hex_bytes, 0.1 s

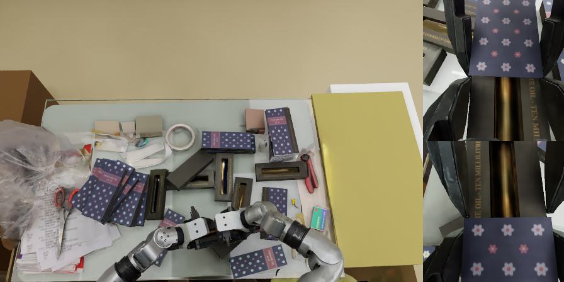R 36 1039 152, -60 79 -14, -20 3 98, 61. L 10 1024 147, 80 57 19, 23 0 -97, 52. Camera 1117, 1 92 38, 100 -1 0

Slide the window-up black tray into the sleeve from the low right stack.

81280080A80B80E7F65137D480778381383980E5D5
